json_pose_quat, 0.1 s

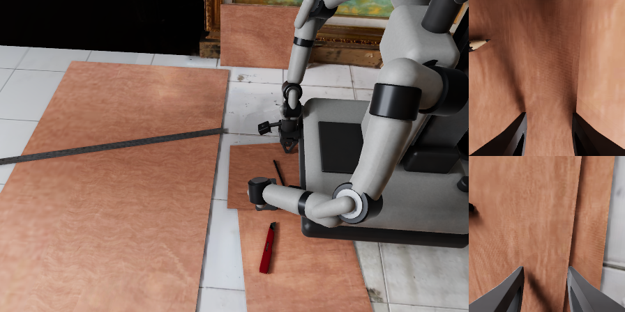R 236 -136 20, -4 22 -97, 7 -97 -23, 34. L 298 106 21, -16 -22 -96, -5 98 -21, 35. Camera 362 754 1110, 5 -61 -79, -100 -8 0
{"right": {"position": [0.236, -0.136, 0.020], "rotation": [0.114, -0.993, -0.038, 0.016], "gripper": 0.034}, "left": {"position": [0.298, 0.106, 0.021], "rotation": [0.082, 0.014, -0.991, 0.108], "gripper": 0.035}}

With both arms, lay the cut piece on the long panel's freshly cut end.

{"right": {"position": [0.237, -0.142, 0.021], "gripper": 0.041}, "left": {"position": [0.296, 0.110, 0.021], "rotation": [0.081, 0.014, -0.991, 0.108], "gripper": 0.045}}
